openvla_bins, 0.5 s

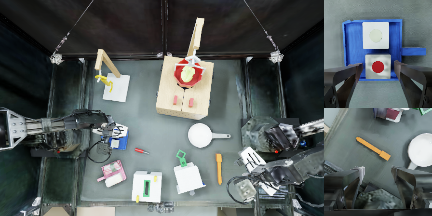R 292 226 635, -20 31 93, -53 -83 16, 42. L -228 129 852, -2 41 91, -99 -12 4, 48. Camera 881, -2 -17 -98

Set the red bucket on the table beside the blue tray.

128 128 128 128 128 128 172 135 109 85 127 130 123 199
